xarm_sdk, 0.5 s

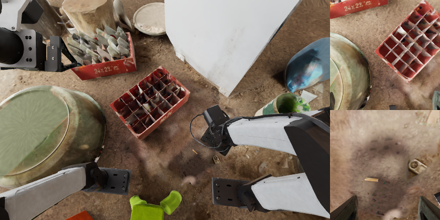R 178 -177 152, 5 -7 -100, -54 -84 3, 62. L 267 297 534, 45 0 -89, 0 -100 0, 98. Camera 55 -2 789, 38 7 -92, 8 -100 -4
right.set_servo_cartesian([177.5, -177.4, 151.9, 178.2, -4.8, -32.3])
right.set_gripper_position(537)
left.set_servo_cartesian([267.4, 297.0, 534.1, -179.9, -26.8, 0.2])
left.set_gripper_position(849)

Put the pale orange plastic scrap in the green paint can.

right.set_servo_cartesian([156.6, -118.5, 105.1, 179.0, 0.0, -35.2])
right.set_gripper_position(540)
left.set_servo_cartesian([267.5, 297.0, 534.3, -179.9, -26.8, 0.2])
left.set_gripper_position(850)
